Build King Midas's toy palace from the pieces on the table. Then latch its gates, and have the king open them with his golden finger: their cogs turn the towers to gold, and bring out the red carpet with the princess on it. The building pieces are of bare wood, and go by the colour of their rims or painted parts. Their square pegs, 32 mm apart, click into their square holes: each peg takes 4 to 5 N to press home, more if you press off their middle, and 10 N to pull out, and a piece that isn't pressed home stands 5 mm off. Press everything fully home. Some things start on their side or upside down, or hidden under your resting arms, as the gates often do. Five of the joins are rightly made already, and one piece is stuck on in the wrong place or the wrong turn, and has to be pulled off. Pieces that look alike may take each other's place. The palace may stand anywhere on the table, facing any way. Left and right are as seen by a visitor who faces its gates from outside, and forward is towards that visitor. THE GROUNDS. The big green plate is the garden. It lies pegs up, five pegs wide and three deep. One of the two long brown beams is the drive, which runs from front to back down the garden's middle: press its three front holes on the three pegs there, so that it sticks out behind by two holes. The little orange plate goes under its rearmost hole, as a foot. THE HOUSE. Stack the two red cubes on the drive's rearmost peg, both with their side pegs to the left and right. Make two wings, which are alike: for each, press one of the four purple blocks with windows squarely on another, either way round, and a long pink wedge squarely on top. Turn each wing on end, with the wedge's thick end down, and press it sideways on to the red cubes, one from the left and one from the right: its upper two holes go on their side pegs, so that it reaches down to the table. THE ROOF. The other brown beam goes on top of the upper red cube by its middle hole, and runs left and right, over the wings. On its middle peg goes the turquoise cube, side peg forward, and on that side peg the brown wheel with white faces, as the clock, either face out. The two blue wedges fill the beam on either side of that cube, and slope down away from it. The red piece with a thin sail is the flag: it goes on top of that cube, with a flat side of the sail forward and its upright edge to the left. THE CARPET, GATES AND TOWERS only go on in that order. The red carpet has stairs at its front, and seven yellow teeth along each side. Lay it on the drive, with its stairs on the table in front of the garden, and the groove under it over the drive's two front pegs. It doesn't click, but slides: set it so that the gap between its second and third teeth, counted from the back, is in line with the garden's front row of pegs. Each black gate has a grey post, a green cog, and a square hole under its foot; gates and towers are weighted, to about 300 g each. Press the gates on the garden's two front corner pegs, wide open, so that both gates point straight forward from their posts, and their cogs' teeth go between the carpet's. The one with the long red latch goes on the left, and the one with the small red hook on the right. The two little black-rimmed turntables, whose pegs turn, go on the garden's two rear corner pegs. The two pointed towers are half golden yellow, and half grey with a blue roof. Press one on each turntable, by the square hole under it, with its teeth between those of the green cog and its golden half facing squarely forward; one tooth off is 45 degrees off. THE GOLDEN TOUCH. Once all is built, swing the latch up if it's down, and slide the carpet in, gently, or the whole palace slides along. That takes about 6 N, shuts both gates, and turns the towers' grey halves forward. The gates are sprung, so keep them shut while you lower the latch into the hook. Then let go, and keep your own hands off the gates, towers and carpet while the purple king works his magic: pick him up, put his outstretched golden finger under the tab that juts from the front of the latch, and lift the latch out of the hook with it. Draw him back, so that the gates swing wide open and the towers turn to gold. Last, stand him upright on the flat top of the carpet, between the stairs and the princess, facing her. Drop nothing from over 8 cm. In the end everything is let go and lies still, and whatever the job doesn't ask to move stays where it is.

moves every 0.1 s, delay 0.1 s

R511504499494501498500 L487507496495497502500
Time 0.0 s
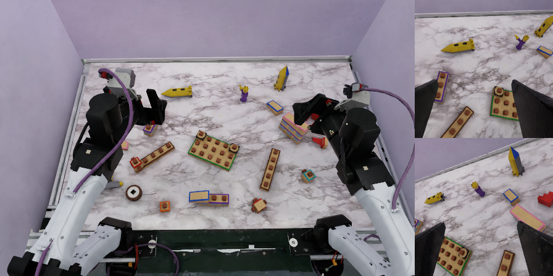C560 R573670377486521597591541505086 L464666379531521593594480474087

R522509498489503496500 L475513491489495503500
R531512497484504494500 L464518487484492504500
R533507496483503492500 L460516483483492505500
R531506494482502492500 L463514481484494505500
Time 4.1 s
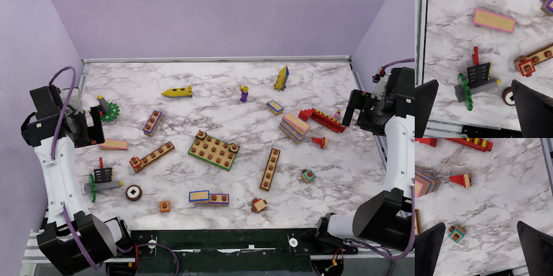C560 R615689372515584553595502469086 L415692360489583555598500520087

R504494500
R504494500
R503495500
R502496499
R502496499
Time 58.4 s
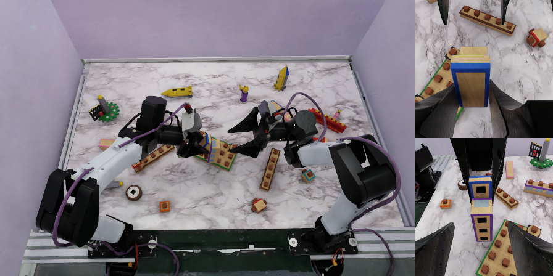C560 R519693362400494492492506600064 L505700360595531506507498400031

R500497500 L502490498501500496490
R500497500 L501497496498500497490
R500497500 L500503496496500499490
R500497500 L500506495495500500490
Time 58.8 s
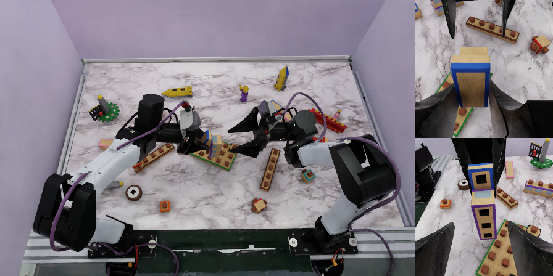C560 R519693362400494492492506600064 L505696361596527508507503400031

R500497500 L499507495495501500490
R500497500 L499507495495501500490
R500497500 L499507495495501500490
R500498500 L499507495496500500490
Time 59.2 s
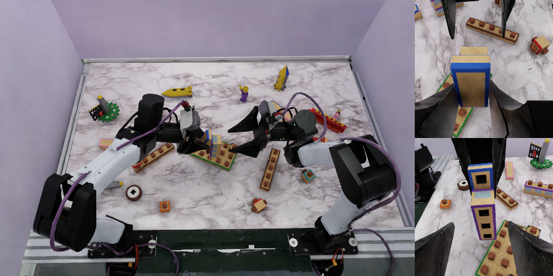C560 R519693362401494492492505600064 L505696361596527508507503400031

L499508495495500500490
L499508496496500500490
L499508496496500500490
L499508496496500501490
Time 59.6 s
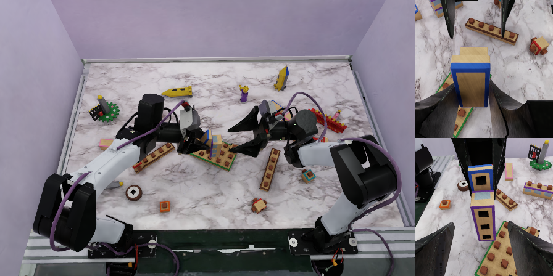C560 R519692362401493492492504600064 L505695361596526508507503400031

L499508495496500501490
L499509495496500501490
L499509495496500501490
L499509495496500501490
L499509495496500501490
L499509495496500501490
L499508495496500501490
L499506496496500501490
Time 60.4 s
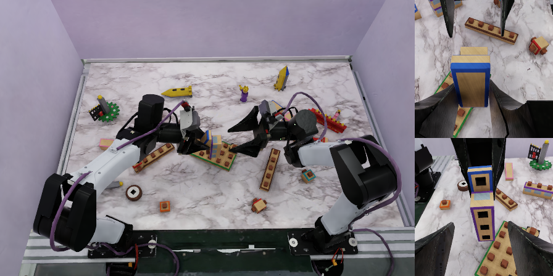C560 R519692362401493492492504600064 L505696360596527507507502400031

L499504498
L500503498
L500503498
L500503498
L500503498
L500503498
R500499500 L500503498
R501495499502501498500 L500503499
R501491498503501497500 L499502499
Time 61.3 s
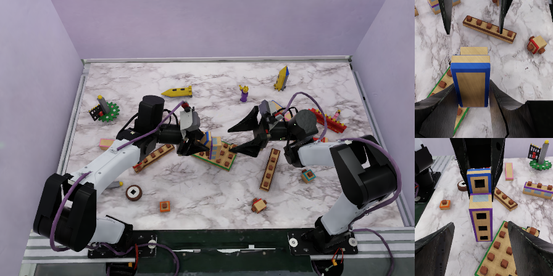C560 R519692362401494492492504600064 L505697360596527507507500400031

R502490498503500496500
R501494499501500497500
R501504501498500497500
R501511500495500497500
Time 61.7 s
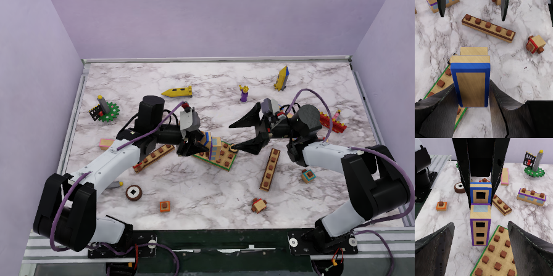C560 R519687361400495492493496600064 L505697360596527507507499400031

R501510500495500497500
R500508499496500498500
R500507499496500498500
R500506499496500499500
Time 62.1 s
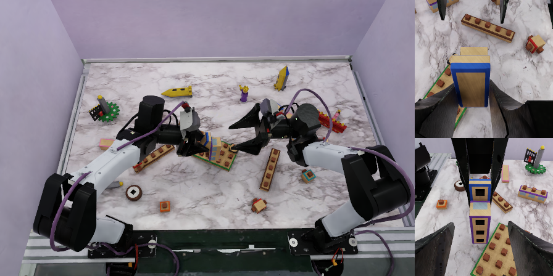C560 R519688361400496493493498600064 L505697359596527507507499400031

R501506499496500499500
R501506499497500499500
R501506499497499499500
R501506499497499499500
R501506499497499499500
R501506499497499499500
R501506499497499499500
R501505499497499499500
R501505499497499499500
R501505499497500499500
R501504499
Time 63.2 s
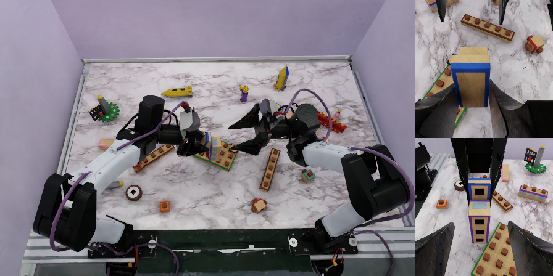C560 R519689361400496493493498600064 L505697359596527506507499400031

R501504499
R501504499
R501504499
R501504499
R501504499
R501504499
R501504499
R501504499
R500503499
R500503499
R500502499
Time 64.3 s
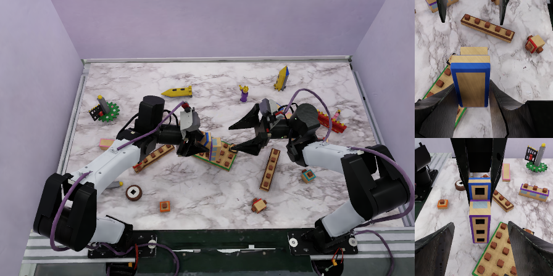C560 R519689361400496493493500600064 L505697359596527506507499400031

R501502499
R501502499
R496505499
R491508498
R486510498499499499500
R483511498
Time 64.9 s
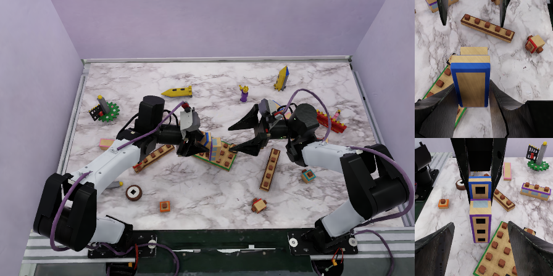C560 R519690361400497492492501600064 L505697359596527506507499400031

R483510500
R484508503
R485507504502502501500
R486505504504502502500
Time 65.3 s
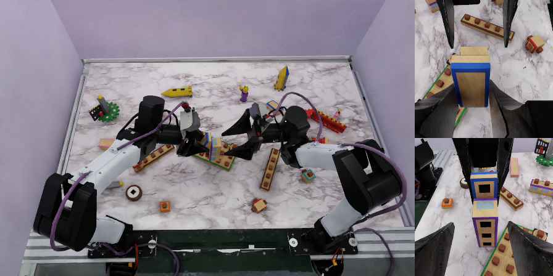C560 R514695359400498490490506599064 L505697359596527506507499400031

R487502505505502502500
R491497505506502503500
R491495504507502503500
R491494504507501503500
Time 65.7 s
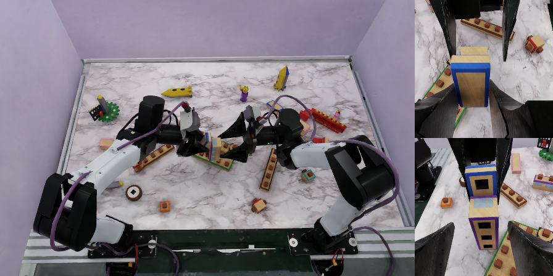C560 R511698359400499491491509599064 L505697359596527506507499400031

R489496503507501503500
R489497503507501503500
R492495505507501503500
R494492505507501503500
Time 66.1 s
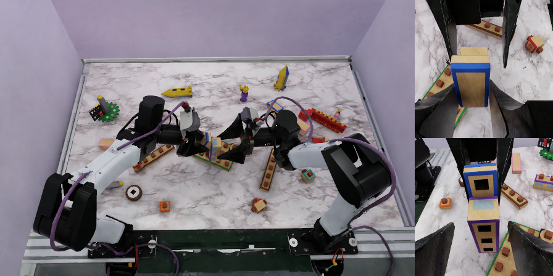C560 R510700359400499491491509599064 L505697359596527506507499400031

R496490505508501503500
R496490505508501503500
R496490505508501503500
R496489505507501503500
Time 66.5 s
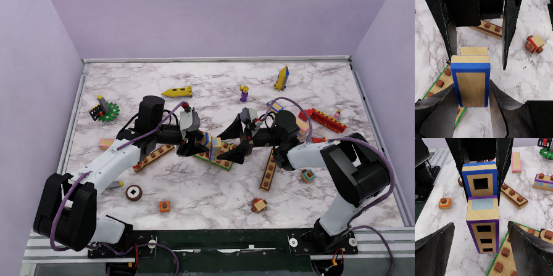C560 R509700359400499491491509599064 L505697359596527506507499400031

R496490504507501503500
R496490504507501503500
R496490504507501503500
R496490504507500503500
R496490504507500503500
R496490504507500503500
R496491503506500502500
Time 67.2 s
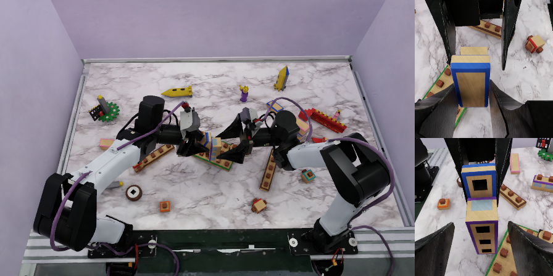C560 R509700359400499492492508599064 L505697359596527506507499400031

R496491503506500502500
R496492503505500502500
R497492503505500502500
R497492504505500502500
